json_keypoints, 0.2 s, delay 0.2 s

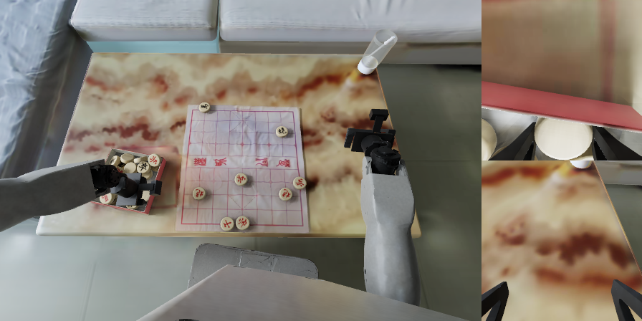R 599 -289 123, 80 -9 -59, 0 -99 15, 89. L 297 419 19, 1 -17 -98, -99 -14 1, 45. Base. Head 8 68. Camera 154 66 822, 37 5 -93, 15 -99 0
{"right": {"points": [503.0, -277.8, 194.1, 599.2, -234.7, 114.8, 599.1, -342.7, 131.2]}, "left": {"points": [295.6, 440.0, 136.9, 265.1, 414.8, 19.1, 329.4, 423.7, 18.4]}, "base": [0.0, 0.0, 0.000], "head": [0.139, 1.192]}

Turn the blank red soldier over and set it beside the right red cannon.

{"right": {"points": [503.0, -277.8, 193.9, 599.1, -234.7, 114.5, 599.0, -342.8, 131.0]}, "left": {"points": [300.4, 440.4, 158.6, 272.0, 415.3, 40.9, 331.0, 423.6, 40.0]}}
